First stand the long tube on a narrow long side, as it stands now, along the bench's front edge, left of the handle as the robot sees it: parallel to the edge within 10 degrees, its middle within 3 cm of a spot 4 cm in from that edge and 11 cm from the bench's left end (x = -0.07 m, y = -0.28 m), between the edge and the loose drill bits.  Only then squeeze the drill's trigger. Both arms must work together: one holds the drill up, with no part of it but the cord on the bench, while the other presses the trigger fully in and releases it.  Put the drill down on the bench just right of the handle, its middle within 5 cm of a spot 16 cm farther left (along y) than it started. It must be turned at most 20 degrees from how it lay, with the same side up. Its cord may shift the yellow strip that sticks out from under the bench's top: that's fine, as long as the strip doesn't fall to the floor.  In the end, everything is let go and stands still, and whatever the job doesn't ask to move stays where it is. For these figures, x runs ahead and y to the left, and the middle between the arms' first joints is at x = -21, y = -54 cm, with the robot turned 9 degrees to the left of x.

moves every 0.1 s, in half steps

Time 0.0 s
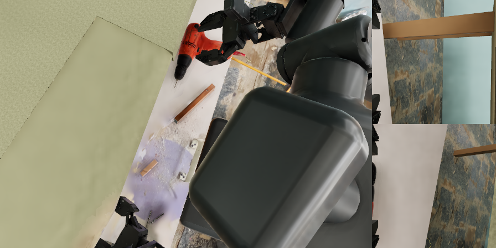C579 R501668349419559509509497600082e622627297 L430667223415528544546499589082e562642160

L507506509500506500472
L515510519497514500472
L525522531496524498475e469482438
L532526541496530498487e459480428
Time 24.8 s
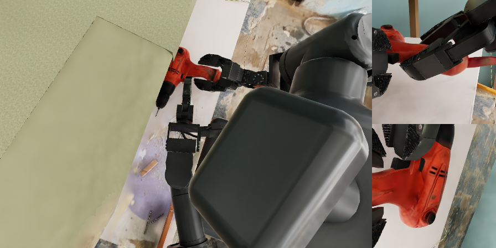C579 R505699342421549536524470592054e626617308 L498696330508531595501595469000e506662186

R496498495
R496496495
R496496495
R496498495 L495500487
R496498495 L491500472
R498496497 L487498457
R497496500 L489494453
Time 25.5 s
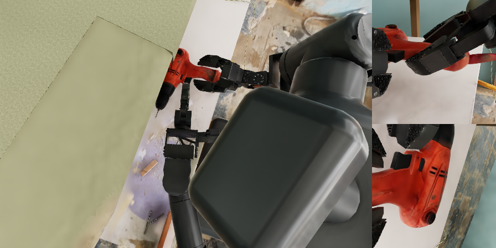C579 R505699341421549535523471593054e626618308 L496696325508531595500595469000e505661181

R497516500 L493484442
R494532499502500503490 L497478438
R498528501 L499484457
R500524503 L501486466
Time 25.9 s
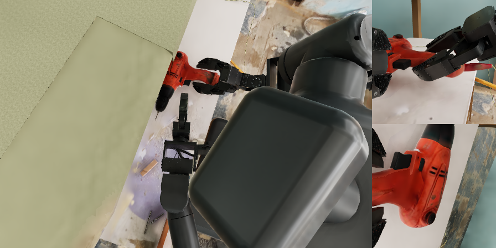C579 R504703340420548535523471593054e625620308 L495693316508531595500595469000e505660172

R498522504 L504482466
R497522502503500500490 L503486465
R500518503 L502488473
R500514503 L500490477
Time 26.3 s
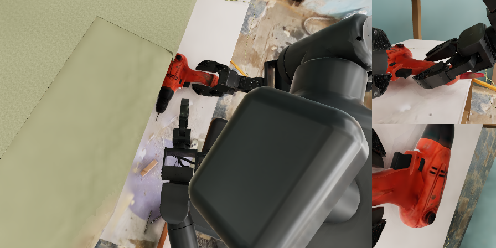C579 R504706340419548535523470593054e623623308 L496690310508531595500595469000e506658166

R501508504 L500494487
R499506506 L501496489
R498508504 L501494489
R500508503 L500494487
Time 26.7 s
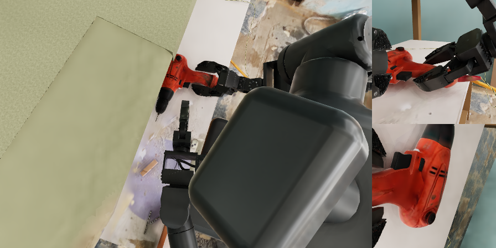C579 R503708340419548535523470593054e623624308 L496689307508530595500595469000e506657164

R502508503 L500496487
R501506504501500502490 L500496487
R501508504 L501496489
R500506503 L500494490
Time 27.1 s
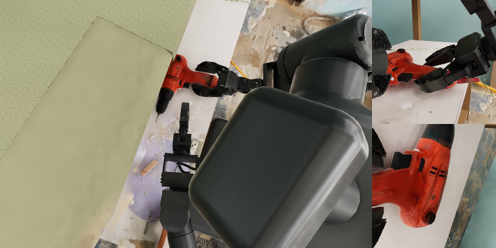C579 R503709340419547535523470593054e622625308 L496688305508530595500595469000e506656162

R500506503 L501496494
R500502503
R501502504
hold
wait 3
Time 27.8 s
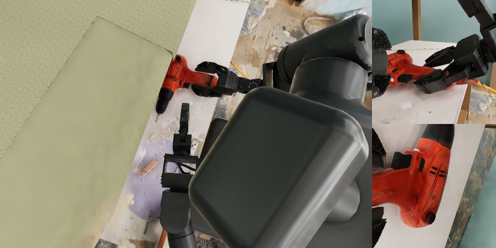C579 R503709340419547535523470593054e622625308 L496688305508531595500595469000e506656161

R501502502500502500523
R501502502500502500523
R503504500502500499520
R513518497499500493510
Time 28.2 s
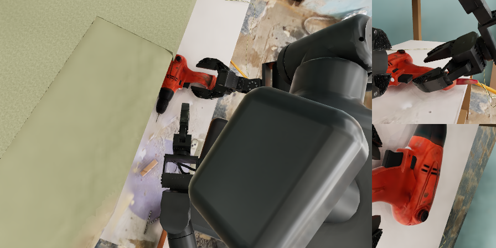C579 R502708341418545536524469592074e622626308 L496688305508531595501595469000e506656161

R513516497
R508510497
R505506496
R503504498
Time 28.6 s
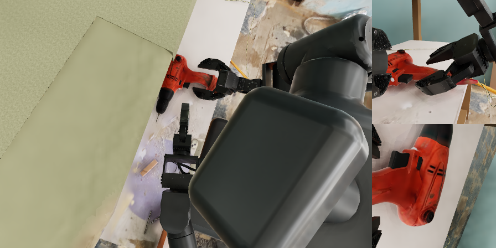C579 R503709340419546536523469592076e622625307 L496688305508531595501595469000e506656161

R508486497
R509470495
R518446494
R525430490
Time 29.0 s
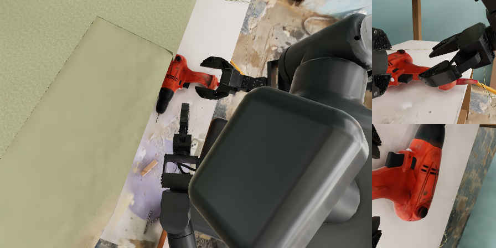C579 R506702339419547535523470592076e625619307 L496688305508531595501595469000e506656161

R533428487
R537432486
R534448488
R527464492
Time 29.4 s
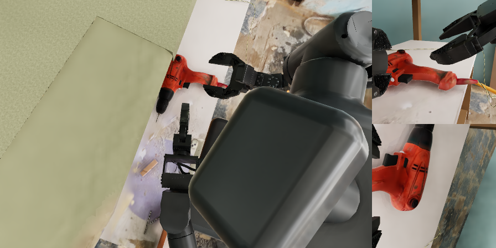C579 R512690336419547535523470593076e630606305 L496688305508531595501595469000e506656161

R513482497
R504492502
R500496503
R500496503
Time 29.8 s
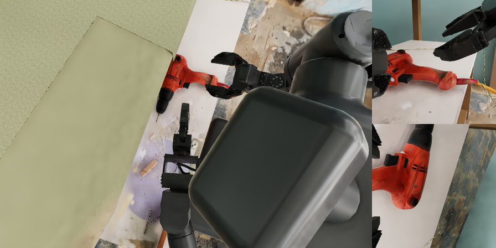C579 R513689335419547535523470593076e631603304 L496688305508531595501595469000e506656161

R500496503
hold
hold
hold
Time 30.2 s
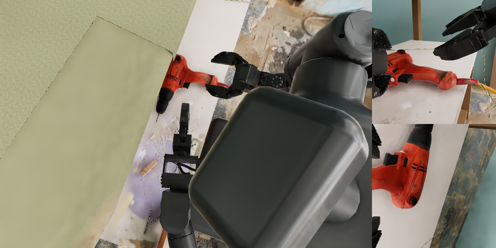C579 R513689336419547536523469592076e631603304 L496688305508531595501595469000e506656161

hold
hold
hold
hold
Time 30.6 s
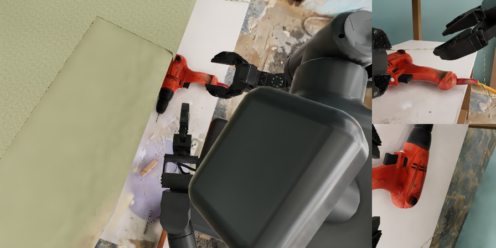C579 R513689336419547536523469592076e631603304 L496688305508531595501595469000e506656161

hold
hold
hold
hold
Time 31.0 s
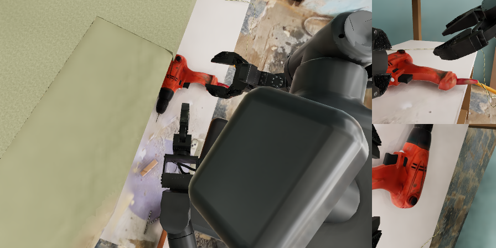C579 R513688336419547536523469592076e631603304 L496688305508531595501595469000e506656161

done
